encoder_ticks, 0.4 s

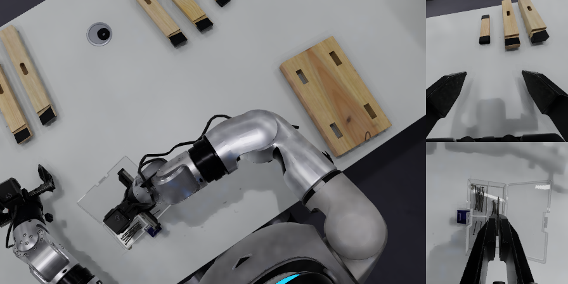R joints -73 -10 75 6 43 53 21, 234 127 50, 5 51 -86, 97 18 16, 2. L joints -25 27 7 28 -5 30 -20, 415 278 32, 84 -1 -53, -8 -99 -10, 85. Camera 142 -9 773, 14 -10 -98, -58 -81 0
1216,1933,2903,2114,2533,2656,2283,2,1759,2359,2131,2367,1989,2385,1826,85

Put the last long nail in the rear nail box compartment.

1241,1944,2925,2141,2512,2627,2277,0,1759,2359,2131,2367,1989,2385,1826,85
